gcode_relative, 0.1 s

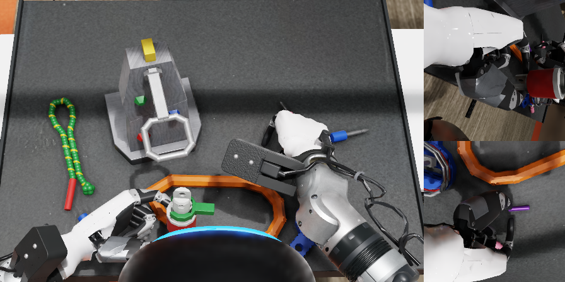R 374 -92 17, 13 43 -90, 96 -26 2, 17, tips 5 85 181, -5 120 178, -14 82 116, -32 84 115, -51 89 116. L 225 35 102, -11 -99 5, -97 11 22, 28, tips -3 -78 183, -12 -123 179, -21 -81 116, -38 -83 114, -56 -87 113. Camera 2 17 861, 42 -3 -91, -1 -100 3

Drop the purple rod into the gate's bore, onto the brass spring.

T1 G91 G1 X-0.2 Y-0.4 Z-0.1 A0.0 B0.0 C0.0 S23.4
T2 G91 G1 X0.0 Y0.0 Z0.0 A0.0 B0.0 C0.0 S0.0
